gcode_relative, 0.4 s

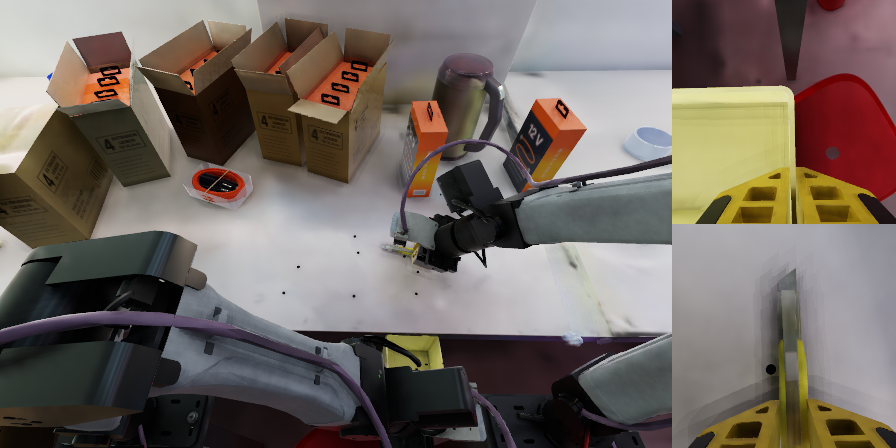R 287 -146 17, 34 36 -87, 93 -24 26, 13. L 6 -112 -23, 1 -42 -91, -100 2 -2, 2. Camera -63 1 546, 62 3 -78, 2 -100 -2

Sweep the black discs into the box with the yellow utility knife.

T1 G91 G1 X-48.5 Y9.7 Z0.5 A0.0 B0.1 C1.8 S0.0
T2 G91 G1 X0.0 Y0.0 Z0.0 A0.0 B0.0 C0.0 S0.0
